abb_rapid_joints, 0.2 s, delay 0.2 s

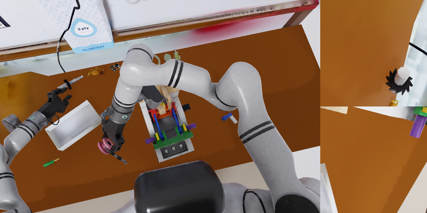R joints 93 104 -118 -54 -78 -86 314, 235 135 224, -34 41 -85, -91 -37 18, 44. L joints -17 -94 86 42 70 54 -203, 475 295 70, 68 -52 -51, 64 8 77, 31. Camera 118 7 975, 25 -6 -97, -22 -97 0
T_ROB_R: MoveAbsJ [92.8,103.8,-117.7,-53.8,-77.6,-86.2,314.1], vmax, fine, tool0;
T_ROB_R: g_MoveTo 43.8;
T_ROB_L: MoveAbsJ [-17.2,-94.2,86.0,42.3,69.8,53.8,-202.6], vmax, fine, tool0;
T_ROB_L: g_MoveTo 30.6;

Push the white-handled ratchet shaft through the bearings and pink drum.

T_ROB_R: g_MoveTo 0.0;
T_ROB_L: MoveAbsJ [-17.2,-94.6,87.0,43.7,72.2,48.6,-205.3], vmax, fine, tool0;
